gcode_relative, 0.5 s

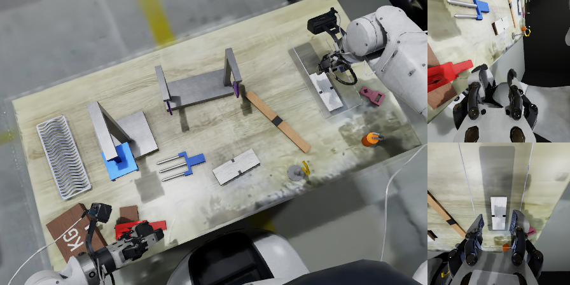R 497 -494 85, 21 -1 -98, 0 -100 1, 58. L 269 117 119, 12 -87 -47, -29 -48 83, 41. Camera 219 -15 908, 24 -11 -96, -40 -91 0

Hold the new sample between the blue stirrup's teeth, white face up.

T1 G91 G1 X-10.4 Y26.1 Z41.7 A-2.0 B1.3 C16.3 S58.7
T2 G91 G1 X0.0 Y0.0 Z0.0 A0.0 B0.0 C0.0 S41.4
